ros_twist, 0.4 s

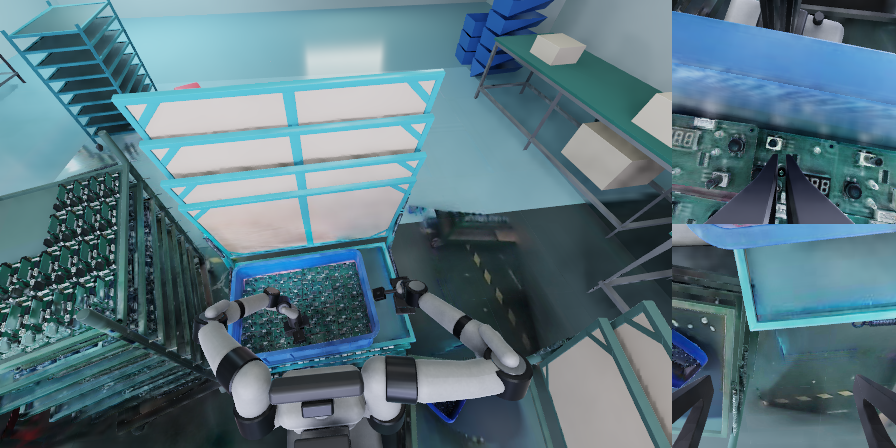R 314 -298 212, 3 -2 -100, 100 0 3, 89. L 247 99 36, -56 -12 -82, -25 97 2, 5. Camera -76 -41 1218, 61 -3 -79, -8 -100 -2

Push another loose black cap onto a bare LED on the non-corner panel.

right_twist: {linear: {x: 0.000, y: 0.000, z: 0.000}, angular: {x: 0.00, y: 0.00, z: 0.00}}
right_gripper: {position: 0.089}
left_twist: {linear: {x: 0.000, y: 0.001, z: -0.004}, angular: {x: 0.00, y: 0.00, z: 0.00}}
left_gripper: {position: 0.000}
